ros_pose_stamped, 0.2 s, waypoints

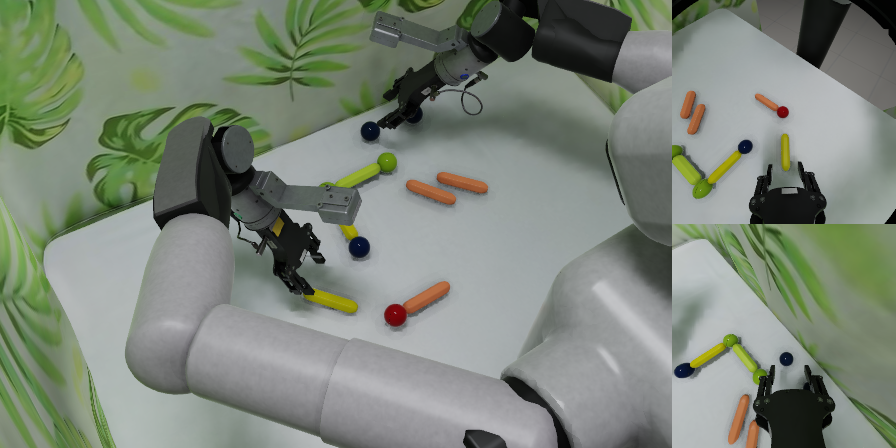R 605 -106 83, 42 42 -81, 72 -70 1, 54. L 406 167 77, -35 -29 -89, -63 77 -1, 48. Camera -86 427 1063, 46 -29 -84, -53 -85 0
right_pose: {position: {x: 0.6050, y: -0.1057, z: 0.0826}, orientation: {x: -0.875, y: -0.371, z: -0.289, w: 0.116}}
right_gripper: {position: 0.0535}
left_pose: {position: {x: 0.4057, y: 0.1666, z: 0.0767}, orientation: {x: 0.326, y: -0.916, z: 0.081, w: 0.217}}
left_gripper: {position: 0.0482}

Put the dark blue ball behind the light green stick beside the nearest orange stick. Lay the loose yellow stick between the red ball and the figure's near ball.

right_pose: {position: {x: 0.6125, y: -0.0938, z: 0.0496}, orientation: {x: -0.875, y: -0.372, z: -0.286, w: 0.118}}
right_gripper: {position: 0.0544}
left_pose: {position: {x: 0.3924, y: 0.1594, z: 0.0458}, orientation: {x: 0.326, y: -0.916, z: 0.077, w: 0.220}}
left_gripper: {position: 0.0496}
